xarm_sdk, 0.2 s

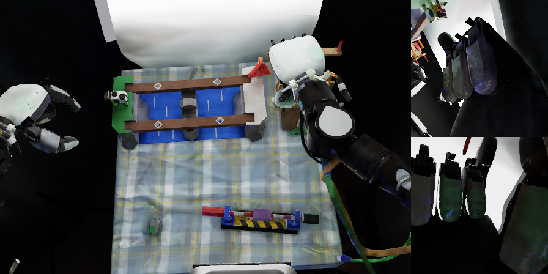R 571 -104 170, 16 59 -79, -97 -4 -23, 31, tips 51 105 67, 58 52 72, 29 84 -6, 46 77 -14, 60 74 -27. L 488 322 167, 6 -75 -66, 100 1 8, 56, tips 22 -112 81, 27 -33 87, 19 -76 9, 36 -75 -1, 51 -74 -12. Camera 165 -7 924, 36 6 -93, 1 -100 -6
right.set_servo_cartesian([571.0, -103.9, 169.9, -163.9, 34.2, -78.4])
right.set_gripper_position(277)
right.move_thumb(50.7, 105.0, 66.7)
right.move_index(57.7, 51.6, 72.1)
right.move_middle(29.1, 84.3, -5.9)
right.move_ring(46.2, 77.2, -14.0)
right.move_little(60.0, 74.0, -27.1)
left.set_servo_cartesian([488.1, 322.5, 166.8, 173.0, 48.2, 85.4])
left.set_gripper_position(505)
left.move_thumb(22.3, -111.5, 80.9)
left.move_index(27.0, -33.4, 87.4)
left.move_middle(18.7, -76.3, 9.0)
left.move_ring(35.7, -75.4, -0.7)
left.move_little(51.4, -74.4, -12.0)

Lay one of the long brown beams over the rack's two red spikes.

right.set_servo_cartesian([584.8, -41.8, 154.7, -168.9, 31.7, -78.1])
right.set_gripper_position(363)
right.move_thumb(50.7, 106.0, 66.9)
right.move_index(57.7, 50.7, 72.4)
left.set_servo_cartesian([488.1, 322.3, 166.9, 173.0, 48.2, 85.4])
left.set_gripper_position(546)
left.move_thumb(22.4, -110.9, 80.8)
left.move_index(27.0, -33.5, 87.4)
